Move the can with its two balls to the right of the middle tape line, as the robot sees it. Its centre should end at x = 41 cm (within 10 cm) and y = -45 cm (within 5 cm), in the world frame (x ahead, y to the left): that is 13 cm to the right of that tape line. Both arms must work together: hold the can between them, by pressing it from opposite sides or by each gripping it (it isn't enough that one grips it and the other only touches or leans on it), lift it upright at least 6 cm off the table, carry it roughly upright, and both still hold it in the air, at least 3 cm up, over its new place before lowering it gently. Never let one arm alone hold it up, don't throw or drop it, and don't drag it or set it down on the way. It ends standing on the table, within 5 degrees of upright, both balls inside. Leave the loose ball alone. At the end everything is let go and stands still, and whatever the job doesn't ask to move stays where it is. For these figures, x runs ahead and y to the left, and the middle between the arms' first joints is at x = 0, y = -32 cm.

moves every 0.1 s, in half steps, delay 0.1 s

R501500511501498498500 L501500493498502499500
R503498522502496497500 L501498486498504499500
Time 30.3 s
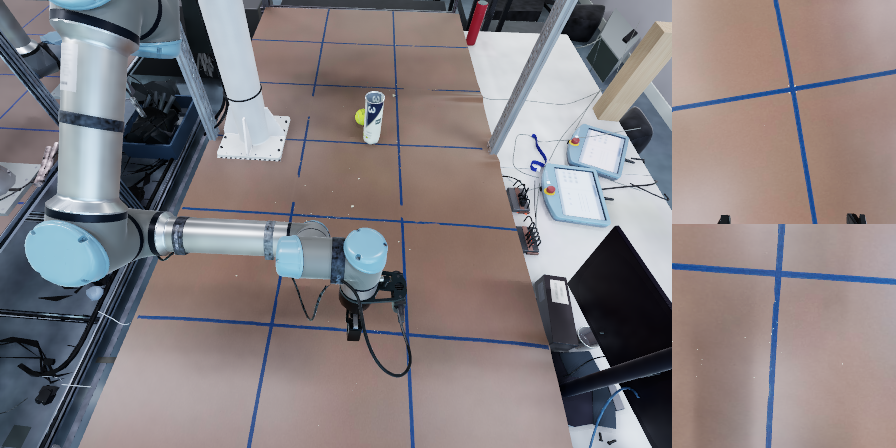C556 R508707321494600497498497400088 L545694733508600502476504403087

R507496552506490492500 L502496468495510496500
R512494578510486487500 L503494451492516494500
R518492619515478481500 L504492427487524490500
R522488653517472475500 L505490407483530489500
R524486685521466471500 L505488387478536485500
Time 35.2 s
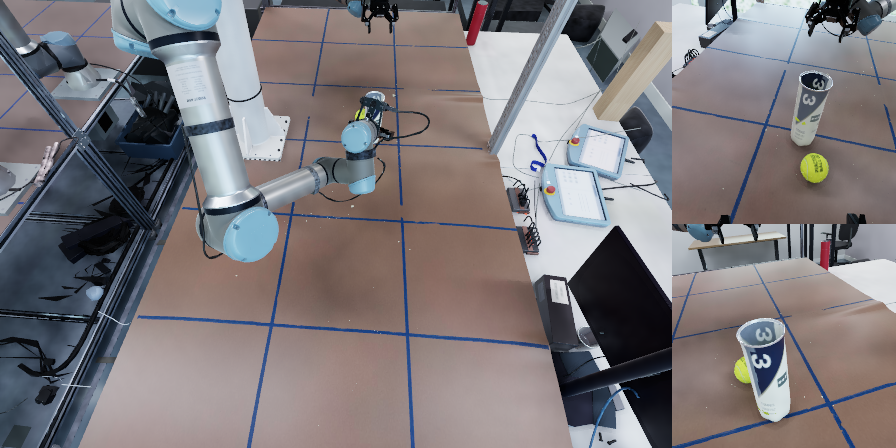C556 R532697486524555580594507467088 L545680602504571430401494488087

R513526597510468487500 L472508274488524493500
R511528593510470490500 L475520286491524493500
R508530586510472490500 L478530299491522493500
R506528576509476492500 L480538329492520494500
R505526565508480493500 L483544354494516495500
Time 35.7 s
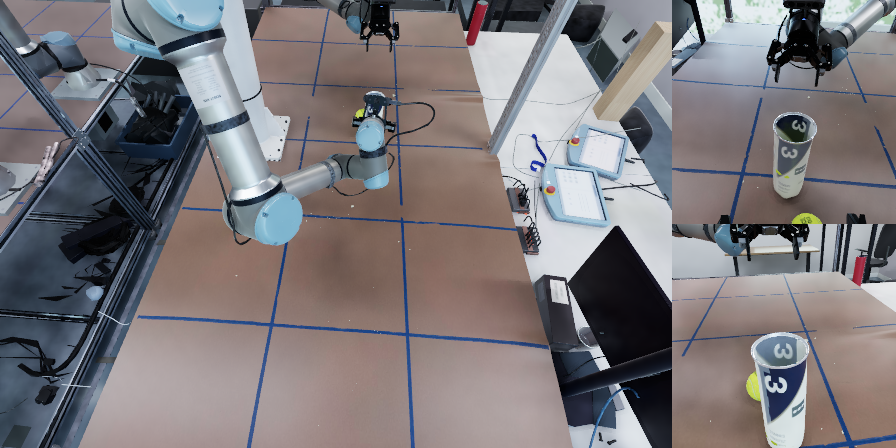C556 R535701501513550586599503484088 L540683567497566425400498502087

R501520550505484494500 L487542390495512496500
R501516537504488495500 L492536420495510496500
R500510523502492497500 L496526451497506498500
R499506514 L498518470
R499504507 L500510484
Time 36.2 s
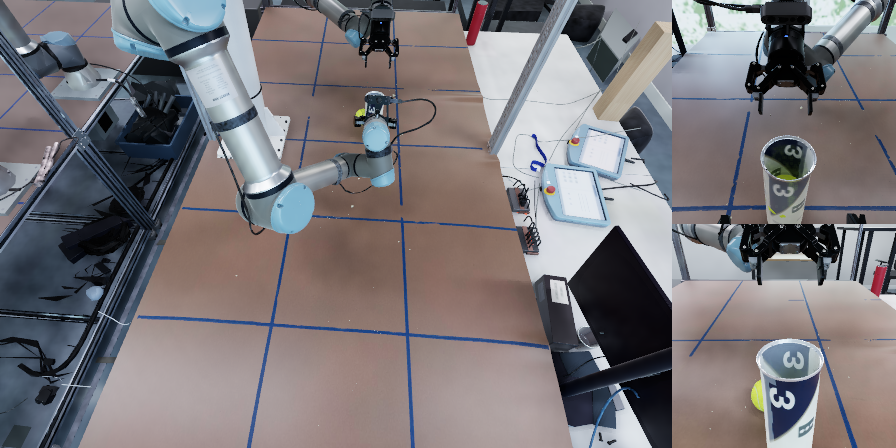C556 R535704507508547588600500491088 L539688553494565424400500508087

R499502504 L501506493
L501504498
hold
hold
hold
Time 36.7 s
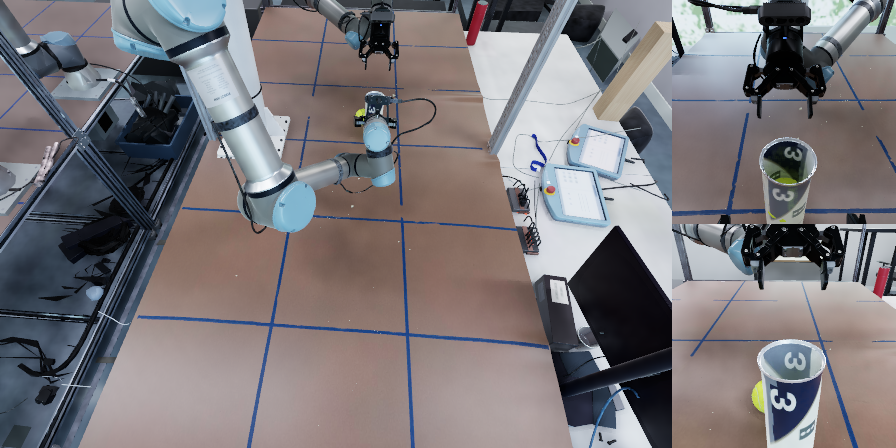C556 R535704508507547588600500492088 L539688552494564424400500508087

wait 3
R499506507 L497504490
R500510516 L495508481
R502524540 L492522455
R504538559 L489536433
R505550583 L487554413
R507558597 L487568398
R508560606 L486576395
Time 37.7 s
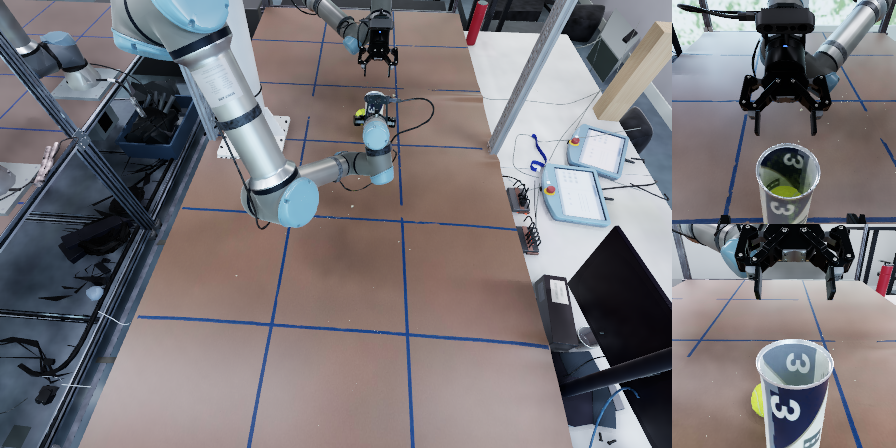C556 R535709516507547588600500492088 L537693544494564424400500508087

R508558606 L488580393
R508550593 L490570410
R506542579 L491560424
R506532561 L493546441
R504526547 L496536453
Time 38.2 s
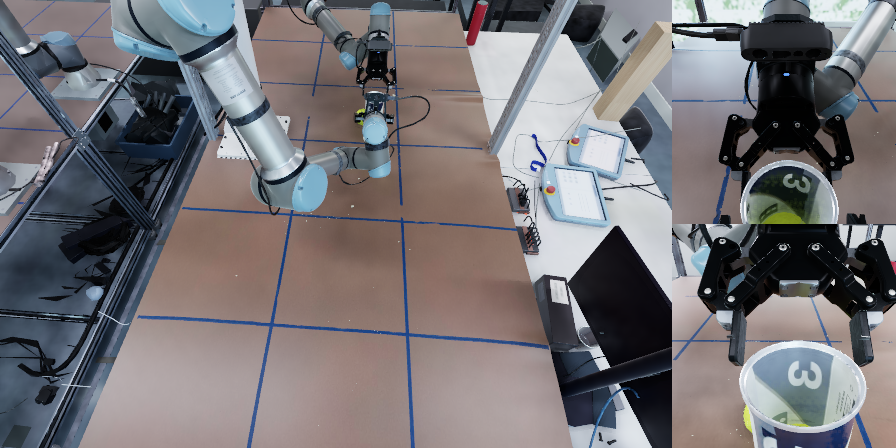C556 R536717530507547588600500492088 L536704530494564424400500508087

R504516531500500500460 L496522469500500500460
R502508517500500500460 L498512483500500500460
R501504508500500500460 L499506492500500500460
L498502496
R502500501500500500460 L500500497500500500460
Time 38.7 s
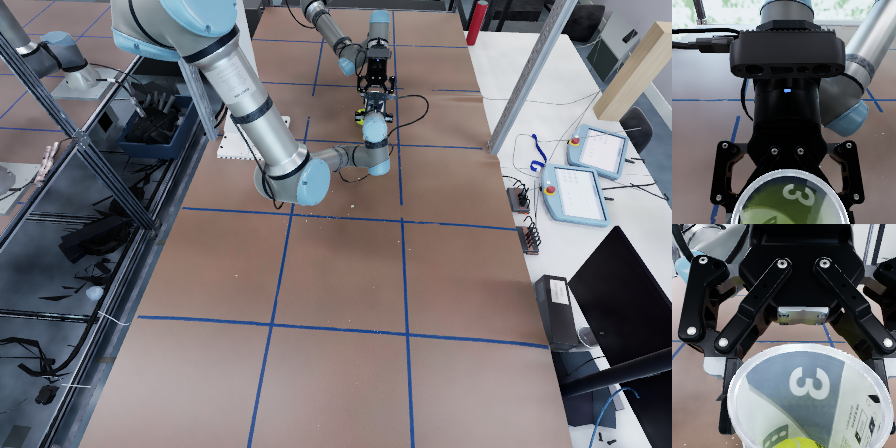C556 R537719533508547588600500491074 L536707527494564424400500508075

R499500502500500500460 L500500497500500500460
R499500502500500500460 L500500497500500500460
R499494502500500500460 L500492500
R500486500 L500484500
R500466500 L500464500
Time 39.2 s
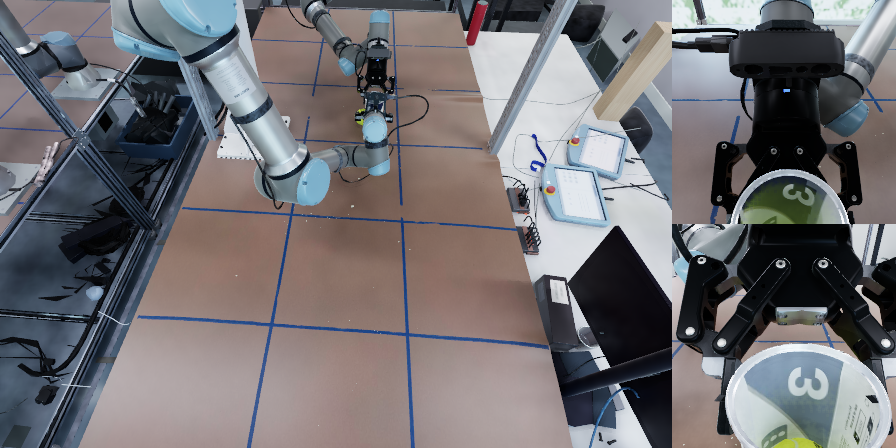C556 R537719533508547588600500491074 L536707527494565424400500508075

R500446500 L500444500
R500420500 L502420501
R500402500 L502402501
R500398500 L502398501
R500398500 L500398500
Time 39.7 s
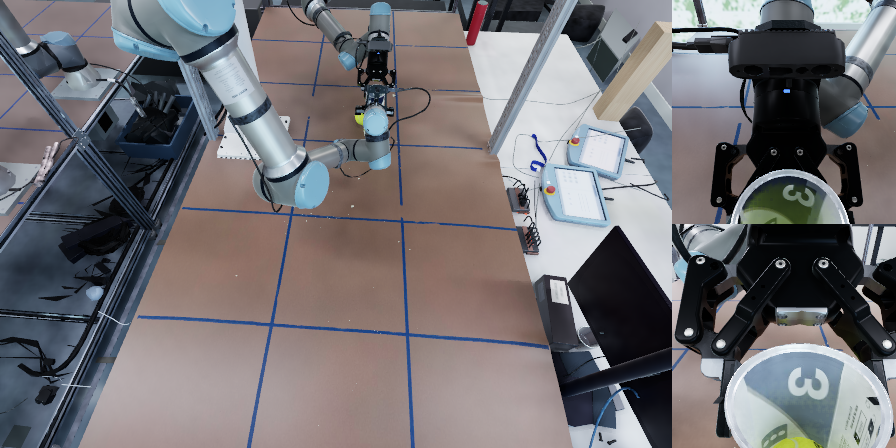C556 R537710533508547588600500491074 L536699526494565424400500508075

R500416500 L500416500
R498434499 L500434500
R498456499 L500456500
R500472500 L502472501
R500482500 L502482501
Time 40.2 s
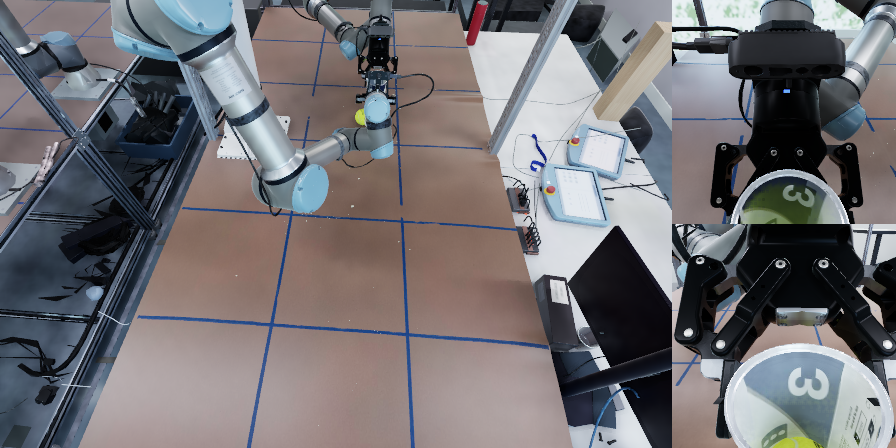C556 R536699533508547588600500491074 L536688526494565424400500508075

R500490500 L502490501
R500492500 L502492501
R501494498 L502494501
R501496498 L502496501
R501496498 L502496501
R501496498 L502496501
R501496498 L502496501
L502496501
hold
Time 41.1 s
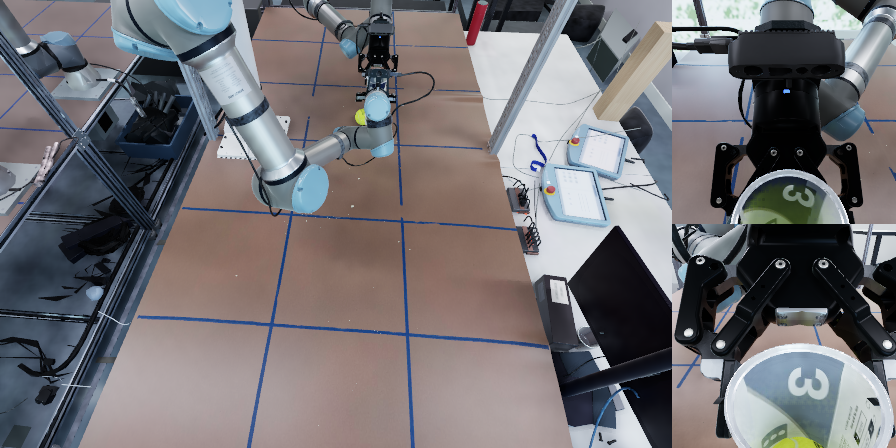C556 R536698533507547588600500491074 L536686526494564424400500508075

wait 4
R495502493 L495500493
R491502485 L493500487
R479502465 L480500467
R468504447 L469502450
R453504421 L453504421
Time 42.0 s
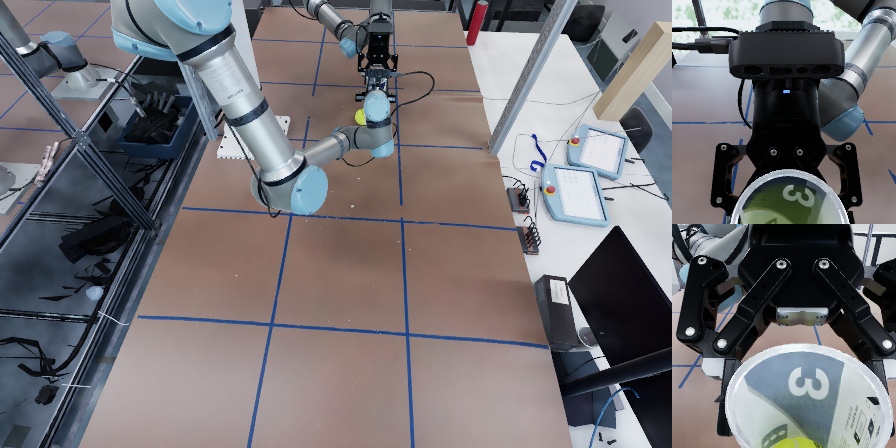C556 R536697532507547588600500492074 L535685525493564424400500509075

R439504400 L440504402
R431504387 L433504388
R428502382 L428502382
R430504386 L431504387
R435504392 L436504393
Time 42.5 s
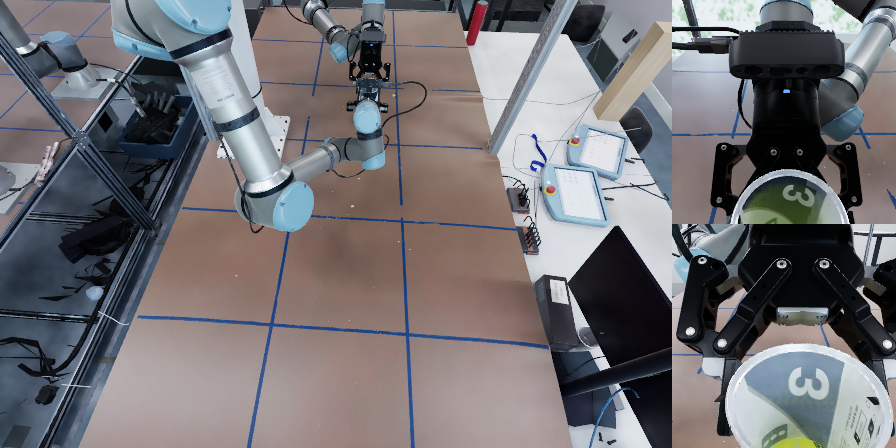C556 R526697516507547588600500491074 L525685509493564424400500509075

R442510403 L443510404
R447516412 L447516412
R454530423 L454530423
R459540432 L459540432
R467554448 L469554450
